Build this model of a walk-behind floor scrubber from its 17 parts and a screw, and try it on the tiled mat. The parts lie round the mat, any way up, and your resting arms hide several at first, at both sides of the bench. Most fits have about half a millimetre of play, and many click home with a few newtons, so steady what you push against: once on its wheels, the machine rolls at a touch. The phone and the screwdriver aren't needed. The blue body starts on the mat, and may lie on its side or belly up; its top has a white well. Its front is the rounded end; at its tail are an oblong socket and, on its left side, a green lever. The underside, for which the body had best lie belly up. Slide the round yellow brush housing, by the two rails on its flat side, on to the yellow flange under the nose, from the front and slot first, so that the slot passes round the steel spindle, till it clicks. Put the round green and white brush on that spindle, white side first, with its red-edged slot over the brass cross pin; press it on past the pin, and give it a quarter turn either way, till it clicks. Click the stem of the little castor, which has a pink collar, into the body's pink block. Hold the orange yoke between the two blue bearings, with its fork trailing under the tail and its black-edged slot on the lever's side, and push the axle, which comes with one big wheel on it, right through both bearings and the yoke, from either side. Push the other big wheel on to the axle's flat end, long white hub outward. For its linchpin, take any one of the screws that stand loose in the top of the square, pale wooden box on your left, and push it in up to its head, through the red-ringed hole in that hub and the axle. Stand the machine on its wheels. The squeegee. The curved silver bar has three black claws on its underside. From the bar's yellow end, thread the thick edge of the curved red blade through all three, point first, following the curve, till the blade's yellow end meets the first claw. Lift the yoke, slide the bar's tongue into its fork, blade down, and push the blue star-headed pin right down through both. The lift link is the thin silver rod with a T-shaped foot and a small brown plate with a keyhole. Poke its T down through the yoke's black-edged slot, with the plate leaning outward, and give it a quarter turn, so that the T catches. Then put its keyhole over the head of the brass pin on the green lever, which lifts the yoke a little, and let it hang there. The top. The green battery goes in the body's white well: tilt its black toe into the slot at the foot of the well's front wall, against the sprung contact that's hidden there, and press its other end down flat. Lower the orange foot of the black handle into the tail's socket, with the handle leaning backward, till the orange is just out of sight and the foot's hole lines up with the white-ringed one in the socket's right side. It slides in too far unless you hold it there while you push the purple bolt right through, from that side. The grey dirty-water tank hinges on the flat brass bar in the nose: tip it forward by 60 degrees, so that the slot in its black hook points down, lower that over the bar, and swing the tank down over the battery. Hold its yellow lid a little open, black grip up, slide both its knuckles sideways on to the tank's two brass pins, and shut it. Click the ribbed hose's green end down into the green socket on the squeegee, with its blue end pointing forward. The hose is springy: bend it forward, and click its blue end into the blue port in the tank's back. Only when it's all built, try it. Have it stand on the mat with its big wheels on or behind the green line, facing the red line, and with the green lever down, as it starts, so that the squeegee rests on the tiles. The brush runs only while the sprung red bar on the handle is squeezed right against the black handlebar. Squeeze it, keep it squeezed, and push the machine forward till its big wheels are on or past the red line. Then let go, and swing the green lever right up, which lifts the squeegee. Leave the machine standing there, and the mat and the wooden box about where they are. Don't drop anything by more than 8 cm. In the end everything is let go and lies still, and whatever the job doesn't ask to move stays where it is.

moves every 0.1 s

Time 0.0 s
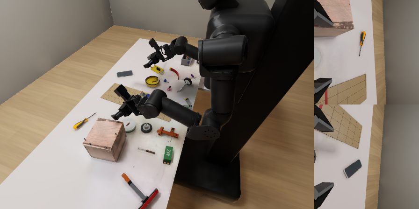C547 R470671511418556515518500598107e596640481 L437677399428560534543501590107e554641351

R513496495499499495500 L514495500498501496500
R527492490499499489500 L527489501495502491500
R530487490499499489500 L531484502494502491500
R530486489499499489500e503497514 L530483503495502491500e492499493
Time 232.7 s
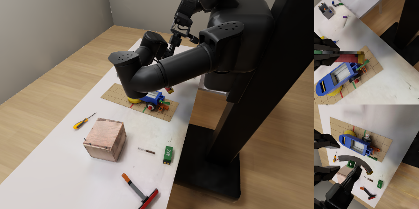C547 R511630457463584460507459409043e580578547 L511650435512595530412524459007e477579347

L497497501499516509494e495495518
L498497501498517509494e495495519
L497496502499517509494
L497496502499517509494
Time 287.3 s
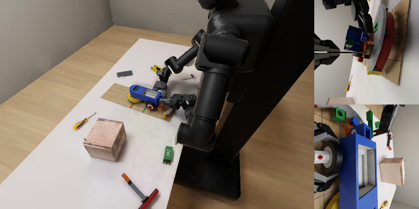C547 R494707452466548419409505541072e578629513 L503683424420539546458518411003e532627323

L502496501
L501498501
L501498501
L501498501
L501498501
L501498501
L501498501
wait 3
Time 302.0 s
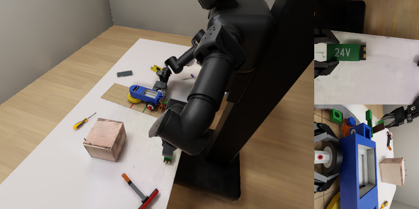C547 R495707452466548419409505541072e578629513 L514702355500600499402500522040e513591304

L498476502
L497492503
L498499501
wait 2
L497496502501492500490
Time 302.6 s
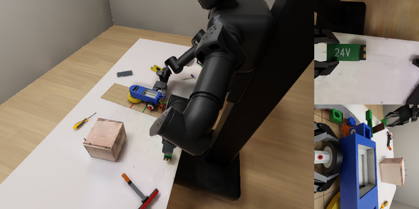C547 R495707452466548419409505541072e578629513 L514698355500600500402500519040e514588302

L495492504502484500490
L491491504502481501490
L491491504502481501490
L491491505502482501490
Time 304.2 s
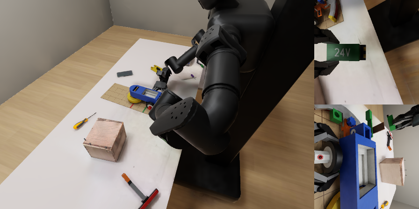C547 R495707452466548419409505541072e578629513 L504685366491598518438509422040e520575296

L498494508506482498490
L498495508506482498490
L499495508506483498490
L498495508506483498490
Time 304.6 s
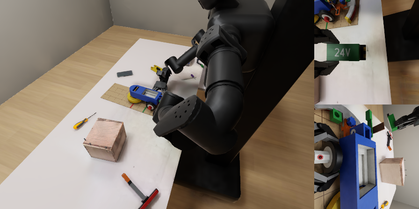C547 R495707452466548419409505541072e578629513 L503682370487596525461518410040e523573295

L498495508506482497490
L498495509506483497490
L499495510507483497490
L499495511508483496490
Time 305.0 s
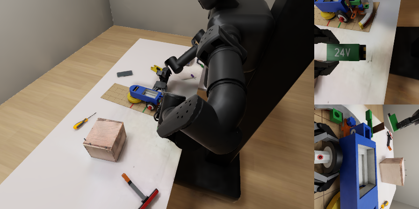C547 R495707452466548419409505541072e578629513 L501680374484594531486528405040e524572295

L499495510507483496490
L498495511507483496490
L500496512507483495490
L499496512507484495490
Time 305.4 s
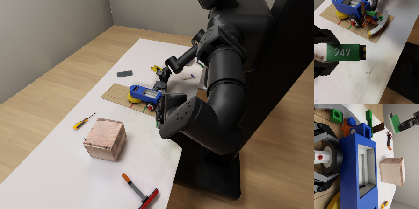C547 R495707452466548419409505541072e578629513 L499678378481592535512538408040e524572295

L499496513508484495490
L499496513507483495490
L500496514507484494490
L500496516507484493490
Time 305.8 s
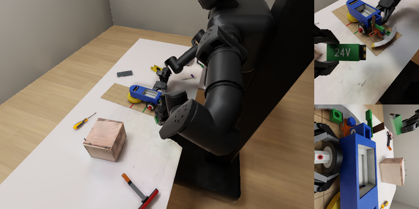C547 R495707452466548419409505541072e578629513 L498677383479589540538545419040e523574295

L498496515507484493490
L498495517507484494490
L497496516506484494490
L498496517507484493490
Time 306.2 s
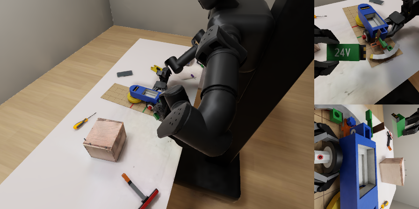C547 R495707452466548419409505541072e578629513 L497675389478588542561547436040e521579297

L496495517506484493490
L496495518505485492490
L496494519506485492490
L495494519505484493490
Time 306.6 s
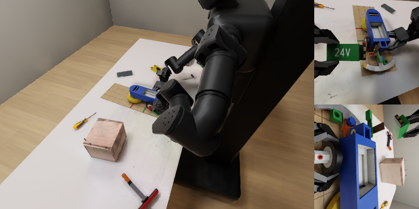C547 R495707452466548419409505541072e578629513 L496674395478588543580541456040e517585300

L495495519504484493490e494523510
L496495520504485492490e494525512
L498497519504484491490
L496496520503484491490
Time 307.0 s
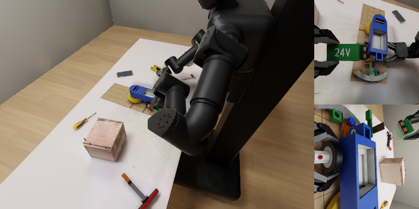C547 R495707452466548419409505541072e578629513 L495674402480589542593531479040e514595306

L496495520502484491490
L494495520501484492490
L495496520501484491490
L495497521501484491490
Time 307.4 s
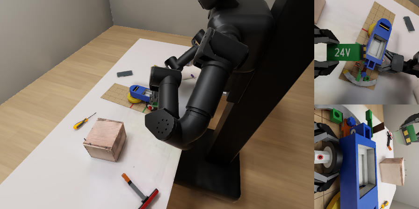C547 R495707452466548419409505541072e578629513 L494673410483591537598518502040e512609316

L495498520500483491490
L496498520499483491490
L493497520498484491490
L491497519497482490490e479508535
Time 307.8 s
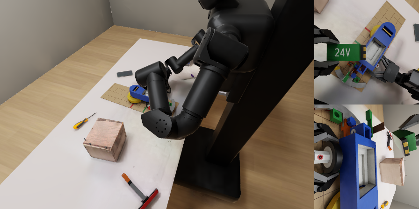C547 R495707452466548419409505541072e578629513 L494672417486594532597507522040e509619329

L493497522496480489490e477502531
L494499523495480489490e474494527
L495501520493482490490
L496501517493484491490
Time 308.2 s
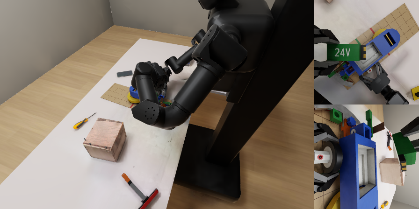C547 R495707452466548419409505541072e578629513 L492672425493597522587495548040e501618340

L498501518494485491490
L498501518493485492490e480488519
L499501518493485493490e479486519
L497500517492485494490
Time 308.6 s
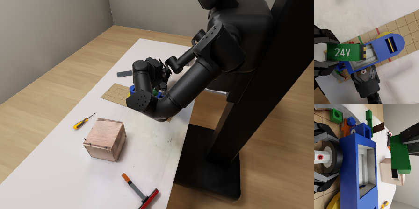C547 R495707452466548419409505541072e578629513 L492672432501599511573491568040e494615348

L499501518492485494490
L499501519491485494490
L500501519491485493490e479480525
L497500517491486495490
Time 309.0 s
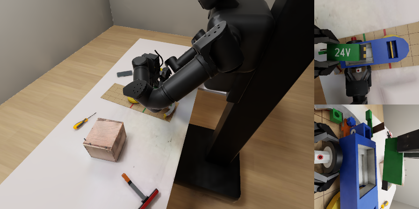C547 R495707452466548419409505541072e578629513 L492673440510600500554495584040e489611358

L496500515492488497490
L499500511494492497490e489485518
L499504505497496498490e490486511
L498507502
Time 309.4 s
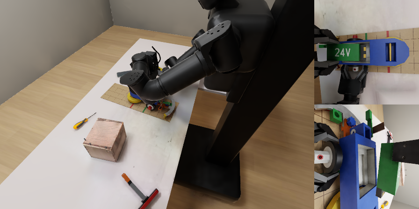C547 R495707452466548419409505541072e578629513 L491674444514599494545499589040e485606365

L499507501498499500490
L500507503e494489507
L500507502499499500490e492486507
L498506500498499500490
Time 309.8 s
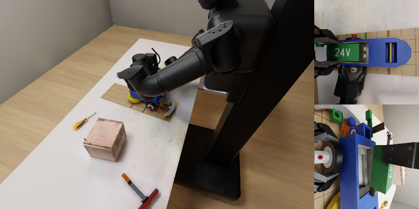C547 R495707452466548419409505541072e578629513 L491677444514599493543500590040e483603367

L499505501
L500502501e496492503
Le495491501
hold
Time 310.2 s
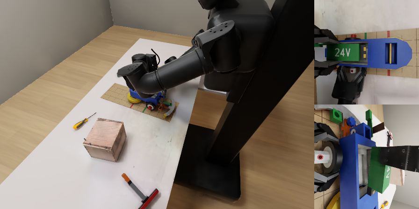C547 R495707452466548419409505541072e578629513 L491678444515599492543501590040e482601368

hold
L502499502
L502499502
hold
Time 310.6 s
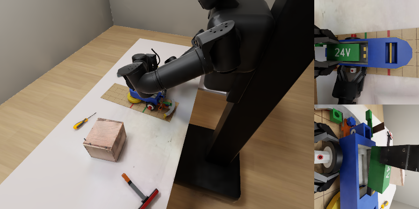C547 R495707452466548419409505541072e578629513 L491678445515599492543501590040e482601368

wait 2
L500499500501500501490
L500498500
hold
Le496492500
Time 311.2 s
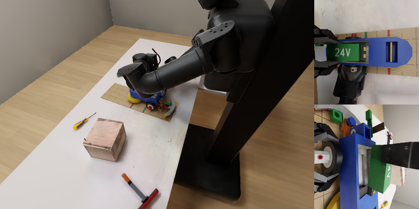C547 R495707452466548419409505541072e578629513 L491677445514599493543500590040e482601368

Le496492500
L498500499
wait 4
L500502500
L500504500e495490503
